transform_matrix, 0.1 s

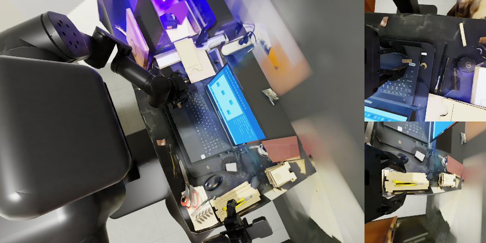R 365 -364 114, 45 6 -89, 12 -99 0, 70. L 293 213 46, 0 -1 -100, 99 16 0, 31. Camera 200 -84 944, 8 22 -97, 94 -35 0
right matrix: 0.884 0.123 0.450 0.365 0.108 -0.992 0.057 -0.364 0.454 -0.002 -0.891 0.114; gripper: 0.070
left matrix: -0.164 0.986 -0.002 0.293 0.986 0.164 -0.006 0.213 -0.005 -0.003 -1.000 0.046; gripper: 0.031

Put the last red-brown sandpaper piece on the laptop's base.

right matrix: 0.884 0.123 0.450 0.365 0.109 -0.992 0.057 -0.364 0.454 -0.001 -0.891 0.114
left matrix: -0.149 0.989 -0.003 0.287 0.989 0.149 -0.005 0.207 -0.005 -0.004 -1.000 0.057; gripper: 0.065
